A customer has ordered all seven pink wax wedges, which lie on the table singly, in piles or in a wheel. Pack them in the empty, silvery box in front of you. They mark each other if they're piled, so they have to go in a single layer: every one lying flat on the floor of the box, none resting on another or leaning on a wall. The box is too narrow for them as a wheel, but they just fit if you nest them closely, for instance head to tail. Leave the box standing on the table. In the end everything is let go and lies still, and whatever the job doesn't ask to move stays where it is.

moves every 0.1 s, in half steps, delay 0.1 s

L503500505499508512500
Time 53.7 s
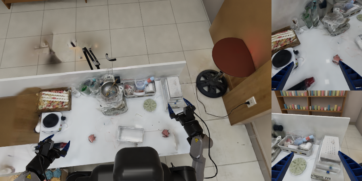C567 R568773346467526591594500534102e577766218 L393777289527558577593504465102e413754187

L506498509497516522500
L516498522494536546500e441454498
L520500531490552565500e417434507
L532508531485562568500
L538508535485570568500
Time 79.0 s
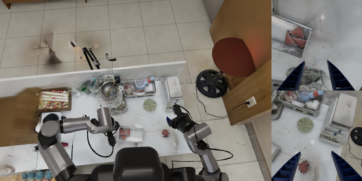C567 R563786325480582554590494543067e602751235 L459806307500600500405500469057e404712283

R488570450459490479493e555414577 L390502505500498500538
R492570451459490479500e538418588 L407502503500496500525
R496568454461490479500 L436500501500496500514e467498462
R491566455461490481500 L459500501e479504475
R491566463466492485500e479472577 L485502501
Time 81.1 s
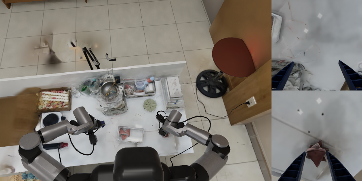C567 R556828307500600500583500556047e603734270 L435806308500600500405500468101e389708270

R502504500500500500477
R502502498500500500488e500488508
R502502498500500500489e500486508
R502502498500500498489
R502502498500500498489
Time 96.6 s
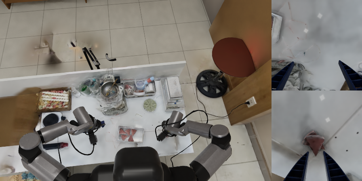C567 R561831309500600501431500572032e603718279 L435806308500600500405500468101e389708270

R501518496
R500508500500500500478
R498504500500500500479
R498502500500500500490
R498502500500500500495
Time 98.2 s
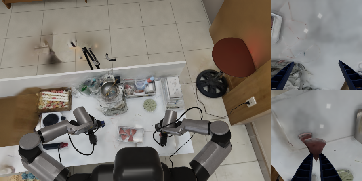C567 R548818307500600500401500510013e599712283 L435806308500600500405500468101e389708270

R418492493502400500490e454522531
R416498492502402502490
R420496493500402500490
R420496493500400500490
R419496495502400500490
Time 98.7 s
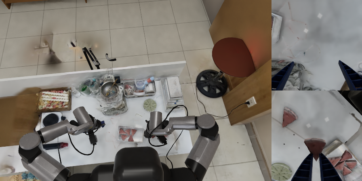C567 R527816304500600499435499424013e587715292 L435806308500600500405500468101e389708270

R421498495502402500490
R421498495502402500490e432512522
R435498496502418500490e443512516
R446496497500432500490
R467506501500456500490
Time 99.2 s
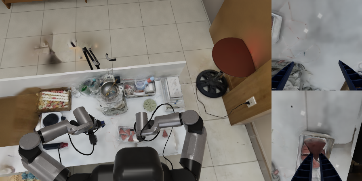C567 R508816301500600500517500401013e571717298 L435806308500600500405500468101e389708270

R481516502500478500490
R494518501500490500490
R498516502
R502510502
hold
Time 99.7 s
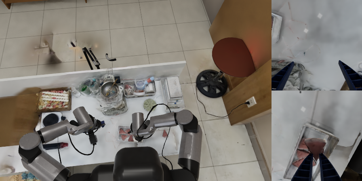C567 R505819301500600499533500406013e566718299 L435806308500600500405500468101e389708270

hold
R499498504
R499498504
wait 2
R500512502
R500526502
R500546498
R500558498500502498490
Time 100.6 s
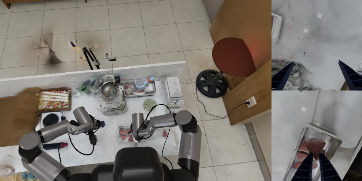C567 R504823302499600500533500406013e565720298 L435806308500600500405500468101e389708270

R503554497
R503544495
R502530498
R502520498
R503510507500506500490
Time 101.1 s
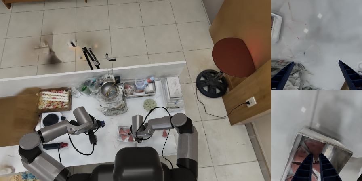C567 R504834302500600500532500405013e562727297 L435806308500600500405500468101e389708270

R506506511500512500490
R505504513500512500490
R506506511498510500490
R503504505498506500490
hold
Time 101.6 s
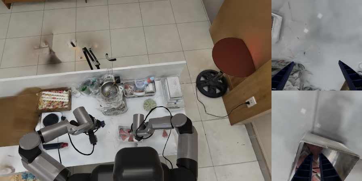C567 R506835305500600500525500403013e562728296 L435806308500600500405500468101e389708270

hold
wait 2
R500500498500502500514
R500500500500502500506
R502476500
R504454501500502500500
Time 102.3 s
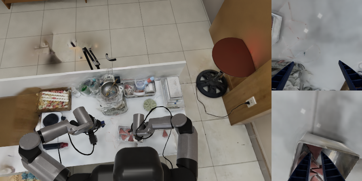C567 R506835304500600500524499403020e564727296 L435806308500600500405500468101e389708270

R523426507502526500500
R541410509502550500500
R573430514502574500500
R597456515502594500500
R618482513500600500505
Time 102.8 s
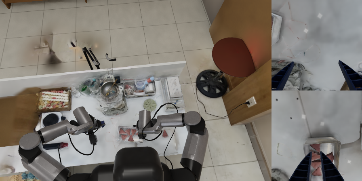C567 R517818306500600500478500402019e577718295 L435806308500600500405500468101e389708270

R622496514500600500505e602496444
R624502512500602500508e593500438
R623500510498602500505
R602512510500588500506
R584524510500574500500
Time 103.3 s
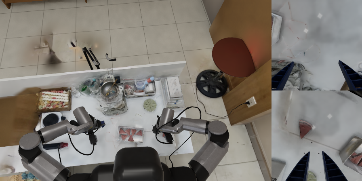C567 R547817310500600500409500460028e599715283 L435806308500600500405500468101e389708270

R556542504500548500500
R534556503500528498500
R515548497498512500500
R505532497
R502514498
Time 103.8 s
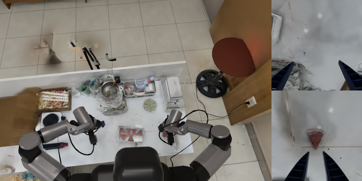C567 R557827311499600500400499490031e603719278 L435806308500600500405500468101e389708270

R502506498e501512494
Re501508494
hold
hold
hold
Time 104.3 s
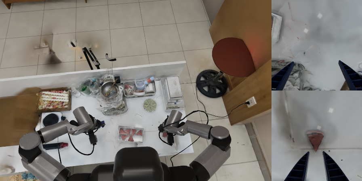C567 R557828310499600500400499491031e603721278 L435806308500600500405500468101e389708270

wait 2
R500512502
R498526502500502500500
R498536498500502500495
R501538496500502500495
R501528496498502500494
R501518496
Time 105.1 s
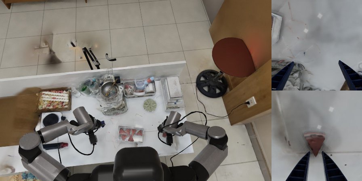C567 R557835311500600501400500492026e601724278 L435806308500600500405500468101e389708270

R498508498500500500482
R501504496500500500483
R499502496500500500492
R499502496
R499502496
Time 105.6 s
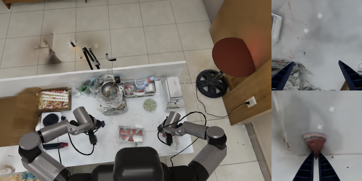C567 R557836311500600501400500492008e600725278 L435806308500600500405500468101e389708270

R499502496
R499502496
R499502496
R499502496
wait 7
R485476495498490500500
R471454492498478500500
R435418496502456500500
R406398492504440501500
R374414487503430503500
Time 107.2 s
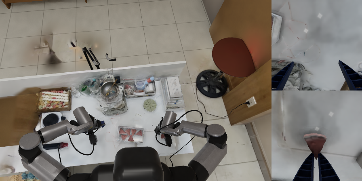C567 R548826307501600499405500469008e598722282 L435806308500600500405500468101e389708270

R362438485502428502500
R359468480502428502500
R361486482504426501500
R383496485502436498500
R402496489502446500500
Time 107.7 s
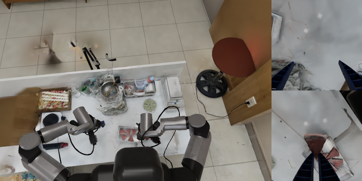C567 R513816301500600499444499417008e578722294 L435806308500600500405500468101e389708270

R440506495502466500500
R465514501502482500500e456488513
R487516505502492498500e474486509
R497512512
R500508510
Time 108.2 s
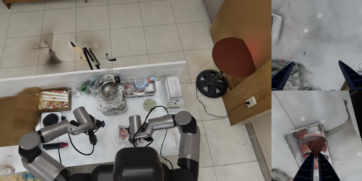C567 R502819299500600499465499406008e564722298 L435806308500600500405500468101e389708270

R500502508
R499498506
R499498506
R499498506
R499498506
R499498504
hold
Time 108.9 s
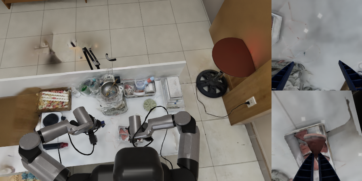C567 R502820299500600500465500406008e564723298 L435806308500600500405500468101e389708270

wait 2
R500514500
R502528500500502500500
R505548497
R503558495498502500500
R504554493
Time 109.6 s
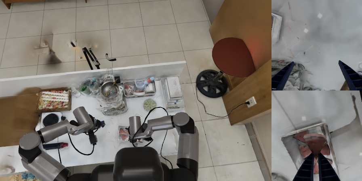C567 R501826300500600501464501407008e563726297 L435806308500600500405500468101e389708270

R503546495
R503532497
R503522497
R500514498
R498510498
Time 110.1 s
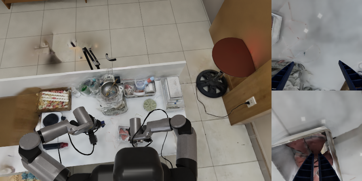C567 R501834300500600500464500407008e561731295 L435806308500600500405500468101e389708270

R498506498
R500504498
R502502498
R503502497
R503502497
R501502496
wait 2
R500500498500498500508
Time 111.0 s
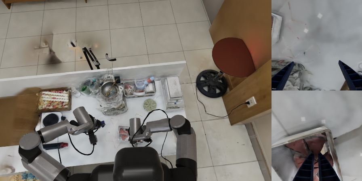C567 R501835300500600500464500407008e561731295 L435806308500600500405500468101e389708270

R500500500500498500508
R500486500500500500505
R500472500
R514438503
R528412504
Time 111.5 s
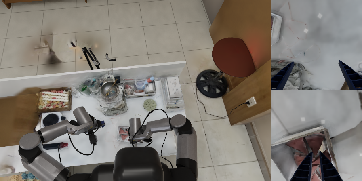C567 R502831299500600499464500407015e563729295 L435806308500600500405500468101e389708270

R556402506
R579402505
R604420504502500500532
R614436504502500500532
R600464499500500500540
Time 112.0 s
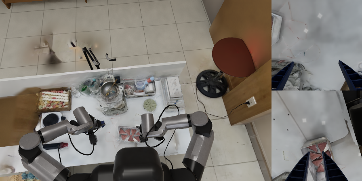C567 R521809299500600500465500406036e582713294 L435806308500600500405500468101e389708270

R580484501500500500539
R554496497500500500540
R535500497500502500528
R515500499500500500513
R506500499
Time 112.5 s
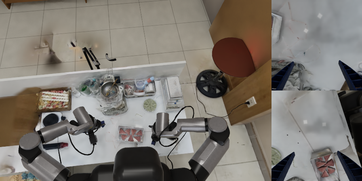C567 R536806299500600500464500407099e597706287 L435806308500600500405500468101e389708270

hold
hold
hold
hold
hold
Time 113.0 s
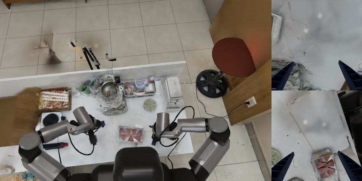C567 R537806299500600500465500406101e597706286 L435806308500600500405500468101e389708270

hold
hold
hold
hold
hold
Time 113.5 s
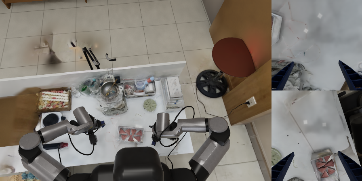C567 R537806299500600500465500406101e597706286 L435806308500600500405500468101e389708270

hold
hold
hold
hold
hold
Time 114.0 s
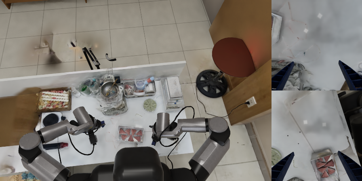C567 R537806299500600500465500406101e597706286 L435806308500600500405500468101e389708270

done
